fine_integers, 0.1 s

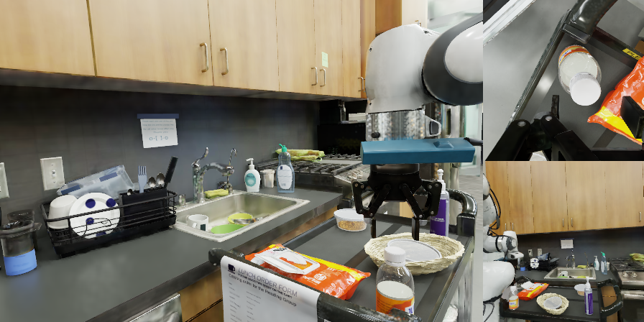R 246 202 172, 0 0 -100, 65 76 0, 63. Camera -110 636 377, 92 -39 -12, -39 -92 -6
24589,20248,17236,-10888,-29448,31,6284

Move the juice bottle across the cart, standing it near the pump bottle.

24546,20146,17185,-10893,-29447,25,6164
